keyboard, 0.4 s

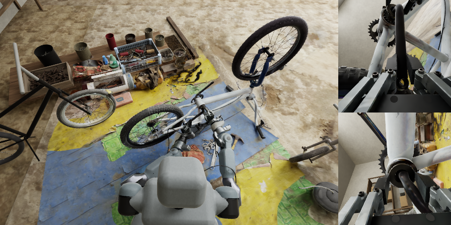R 262 1194 773, -42 4 91, -10 99 -9, 42. L 166 1256 694, 41 -7 91, 57 80 -20, 15. Camera 1635, 0 85 52, 100 0 0

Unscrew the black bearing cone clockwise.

R> a1 i12 q1 l25 z10 L> x15
